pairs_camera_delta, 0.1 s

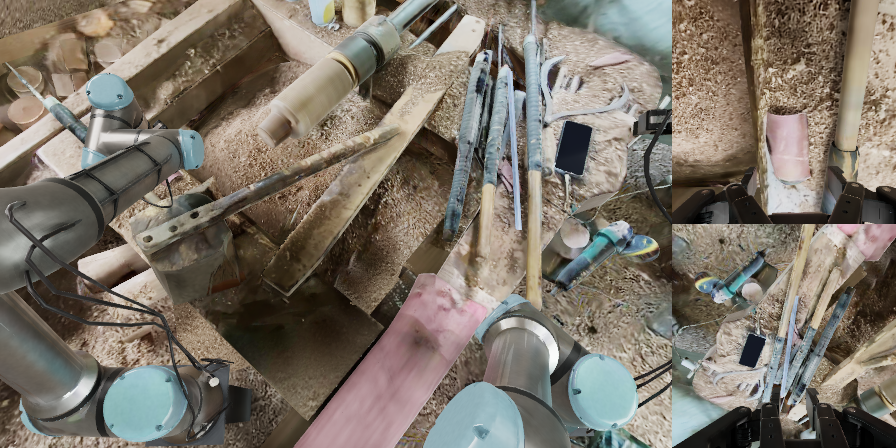R 493 -151 630, 2 -10 100, -100 1 2, 29. L -486 -174 1062, -17 26 95, -64 70 -31, 75. Camera 968, -2 -42 -91

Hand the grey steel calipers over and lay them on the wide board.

L: position x=+0 y=-5 z=-11 grip=-1
